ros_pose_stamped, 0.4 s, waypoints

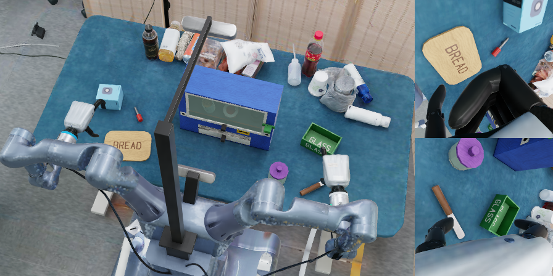R 311 -374 183, 47 36 -81, 78 26 57, 86, tips -6 77 139, -14 146 148, -20 78 90, -37 80 83, -54 81 72. L 288 406 176, 43 -42 -79, 88 3 47, 104, tips 5 67 146, 16 159 150, 19 79 82, 36 83 73, 54 83 67. Camera -562 -215 1787, 47 13 -87, 26 -96 0
right_pose: {position: {x: 0.3109, y: -0.3739, z: 0.1829}, orientation: {x: 0.531, y: 0.789, z: 0.293, w: 0.100}}
right_gripper: {position: 0.0855}
right_thumb: {thumb_x: -0.0058, thumb_y: 0.0765, thumb_z: 0.1392}
right_index: {index_x: -0.0144, index_y: 0.1463, index_z: 0.1480}
right_middle: {middle_x: -0.0195, middle_y: 0.0778, middle_z: 0.0903}
right_ring: {ring_x: -0.0375, ring_y: 0.0797, ring_z: 0.0826}
right_little: {little_x: -0.0544, little_y: 0.0810, little_z: 0.0720}
left_pose: {position: {x: 0.2882, y: 0.4062, z: 0.1756}, orientation: {x: 0.698, y: 0.640, z: 0.017, w: 0.320}}
left_gripper: {position: 0.1040}
left_thumb: {thumb_x: 0.0049, thumb_y: 0.0673, thumb_z: 0.1464}
left_index: {index_x: 0.0159, index_y: 0.1589, index_z: 0.1500}
left_middle: {middle_x: 0.0188, middle_y: 0.0792, middle_z: 0.0823}
left_ring: {ring_x: 0.0358, ring_y: 0.0831, ring_z: 0.0733}
left_little: {little_x: 0.0544, little_y: 0.0834, little_z: 0.0670}

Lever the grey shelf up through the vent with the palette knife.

right_pose: {position: {x: 0.3000, y: -0.3563, z: 0.1027}, orientation: {x: 0.465, y: 0.874, z: 0.096, w: 0.104}}
right_gripper: {position: 0.0510}
right_thumb: {thumb_x: -0.0044, thumb_y: 0.0861, thumb_z: 0.1307}
right_index: {index_x: -0.0149, index_y: 0.1334, index_z: 0.1482}
